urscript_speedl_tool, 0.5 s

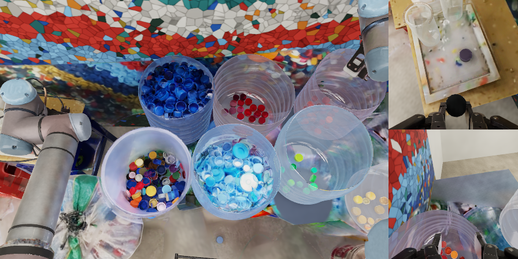R 563 635 457, 57 82 1, 3 0 -100, 50. L -538 876 345, -23 97 -1, 40 11 91, 29. Camera 1005, 0 92 38, 100 0 0

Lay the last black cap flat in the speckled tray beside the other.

speedl(in_tool([0.000, 0.000, 0.000, 0.00, 0.00, 0.00]), a=5) # right
rq_move(109) # right
speedl(in_tool([0.027, -0.014, 0.034, 0.02, 0.02, -0.03]), a=5) # left
rq_move(255) # left
